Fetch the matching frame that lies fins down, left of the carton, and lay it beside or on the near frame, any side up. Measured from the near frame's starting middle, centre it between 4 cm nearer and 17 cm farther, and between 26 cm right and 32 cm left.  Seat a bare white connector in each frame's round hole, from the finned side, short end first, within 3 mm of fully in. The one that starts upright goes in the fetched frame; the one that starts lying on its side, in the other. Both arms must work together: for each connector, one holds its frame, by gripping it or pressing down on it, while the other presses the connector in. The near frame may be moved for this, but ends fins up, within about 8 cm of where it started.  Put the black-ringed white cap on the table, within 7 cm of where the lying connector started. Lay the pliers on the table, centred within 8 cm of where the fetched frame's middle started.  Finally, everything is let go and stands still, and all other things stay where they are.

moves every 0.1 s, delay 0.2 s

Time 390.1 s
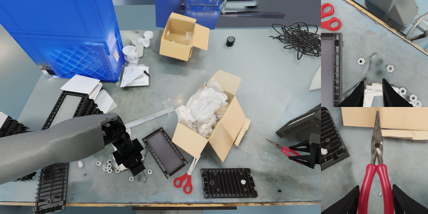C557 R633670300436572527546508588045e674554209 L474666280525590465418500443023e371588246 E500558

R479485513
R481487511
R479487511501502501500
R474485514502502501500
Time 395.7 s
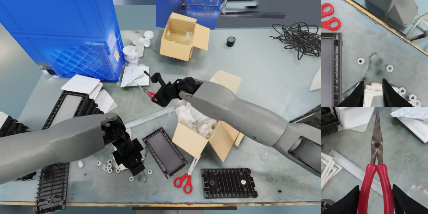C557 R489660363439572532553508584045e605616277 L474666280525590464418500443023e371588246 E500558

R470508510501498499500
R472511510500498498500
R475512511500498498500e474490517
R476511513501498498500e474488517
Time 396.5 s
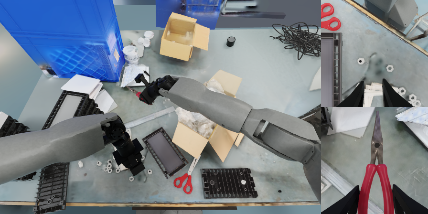C557 R470672372442576528549505587045e584612287 L474666280525590464418500443023e371588246 E500558

R478517508500496496500
R479516509500496496500
R482517510500496496500
R484519509500496495500
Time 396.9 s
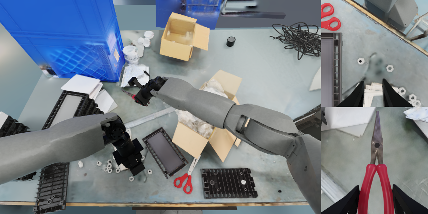C557 R463682373446580524544503590045e571610290 L474666280525590464418500443023e371588246 E500558

R486520508500495494500
R489519505500495494500
R490515504500496496500
R493512504500497497500
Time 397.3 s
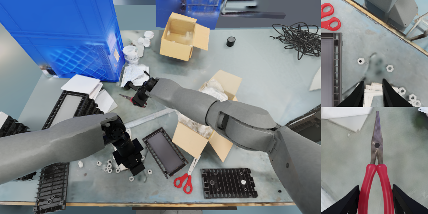C557 R460693375452585519538501592045e557608292 L474666280525590464418500443023e371588246 E500558

R495510503
R497507503
R499506502
R499507500
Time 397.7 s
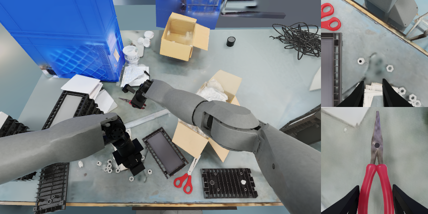C557 R458697376453587518535500594045e548607291 L474666280525590464418500443023e371588246 E500558

R499506500
R499506500
R498506499
R498506499
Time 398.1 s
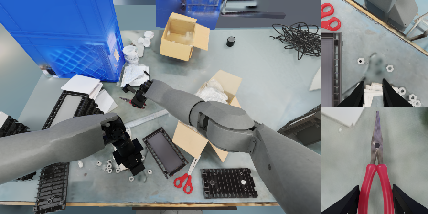C557 R458699378453587518536500593045e545607290 L474666280525590464418500443023e371588246 E500558

R498503499
R498500499
hold
hold
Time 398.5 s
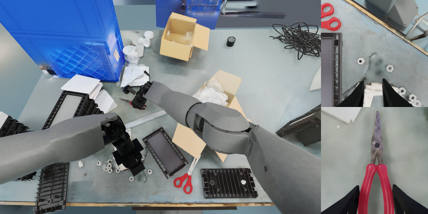C557 R458701377454587518536500593045e543608289 L474666280525590464418500443023e371588246 E500558

hold
R499502500
R499505500
R499506499
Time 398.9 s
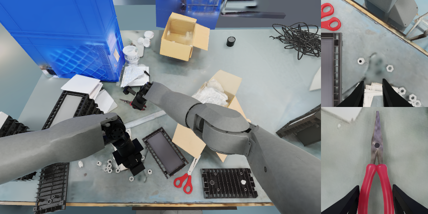C557 R458702377453586518536500593045e542608289 L474666280525590464418500443023e371588246 E500558

R498505498
R498506498
R498506498
R498506498
